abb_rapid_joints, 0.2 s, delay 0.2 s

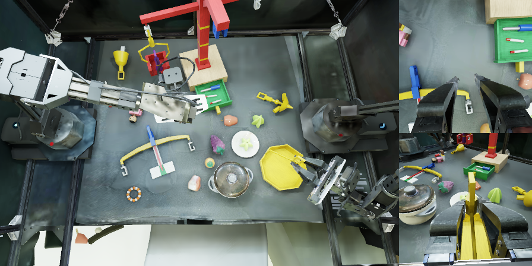R joints 88 17 47 -53 99 160, -141 -292 135, 62 77 -12, 78 -63 -1, 15. L joints -6 20 -1 24 82 -118, 35 55 129, 42 11 -90, 26 -96 1, 21. Camera -257 -3 828, 29 0 -96, -2 -100 0
T_ROB_R: MoveAbsJ [87.6,16.7,46.5,-52.9,99.3,160.4], vmax, fine, tool0;
T_ROB_R: g_MoveTo 14.6;
T_ROB_L: MoveAbsJ [-6.4,19.9,-1.4,23.9,82.0,-118.1], vmax, fine, tool0;
T_ROB_L: g_MoveTo 20.8;

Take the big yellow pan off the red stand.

T_ROB_R: MoveAbsJ [87.8,17.6,46.5,-53.0,99.0,161.0], vmax, fine, tool0;
T_ROB_R: g_MoveTo 0.0;
T_ROB_L: g_MoveTo 19.7;
